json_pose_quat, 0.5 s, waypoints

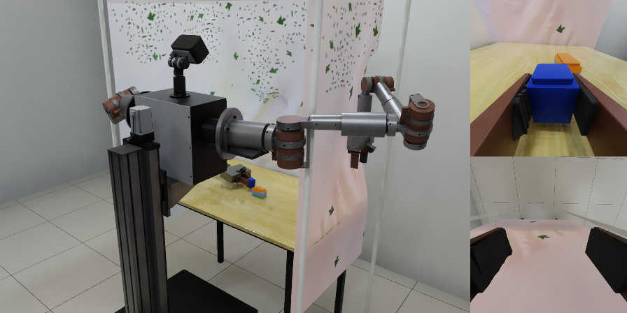R 348 -520 333, -2 -2 -100, -100 -2 2, 72. L 478 84 40, -9 -98 -16, -99 8 6, 32. Camera -1036 -1082 874, 72 60 -34, 64 -77 0
{"right": {"position": [0.348, -0.520, 0.333], "rotation": [0.015, 0.713, -0.701, 0.001], "gripper": 0.072}, "left": {"position": [0.478, 0.084, 0.040], "rotation": [0.492, 0.532, -0.547, 0.420], "gripper": 0.032}}

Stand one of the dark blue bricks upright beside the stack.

{"right": {"gripper": 0.071}, "left": {"position": [0.473, 0.083, 0.024], "rotation": [0.478, 0.527, -0.525, 0.467], "gripper": 0.020}}
